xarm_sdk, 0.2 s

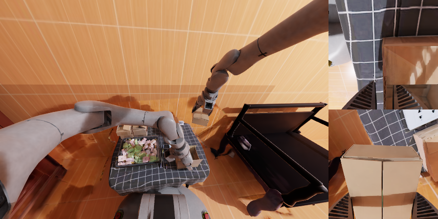R 610 -262 254, 40 -11 -91, 28 96 0, 106. L 344 -163 33, 5 -42 -91, 99 11 0, 31. Base. Camera 40 22 649, 83 -2 -55, 0 -100 4
right.set_servo_cartesian([610.1, -261.7, 254.0, 179.8, 24.6, 163.7])
right.set_gripper_position(748)
left.set_servo_cartesian([344.0, -162.7, 32.9, 179.9, 24.8, 96.1])
left.set_gripper_position(217)
base.move(0.0, 0.0, 0.0)

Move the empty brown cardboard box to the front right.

right.set_servo_cartesian([609.8, -261.7, 253.8, 179.8, 24.6, 163.8])
right.set_gripper_position(467)
left.set_servo_cartesian([338.4, -155.7, 58.7, 180.5, 25.2, 96.3])
left.set_gripper_position(228)
